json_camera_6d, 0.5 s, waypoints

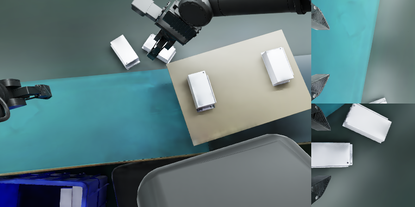R 12 -201 874, -22 3 97, 55 -82 15, 85. L -308 -11 643, -5 1 100, 96 -27 5, 85. Camera 867, 0 -19 -98
{"right": {"position": [0.012, -0.201, 0.874], "rotation": [-0.805, -0.570, -0.166, 0.550, -0.821, 0.153], "gripper": 0.085}, "left": {"position": [-0.308, -0.011, 0.643], "rotation": [-0.271, -0.962, -0.003, 0.961, -0.271, 0.053], "gripper": 0.085}}

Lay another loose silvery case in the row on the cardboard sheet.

{"right": {"position": [0.013, -0.193, 0.905], "rotation": [-0.806, -0.570, -0.161, 0.550, -0.821, 0.156], "gripper": 0.041}, "left": {"position": [-0.309, -0.011, 0.642], "rotation": [-0.273, -0.962, -0.004, 0.961, -0.273, 0.054], "gripper": 0.086}}
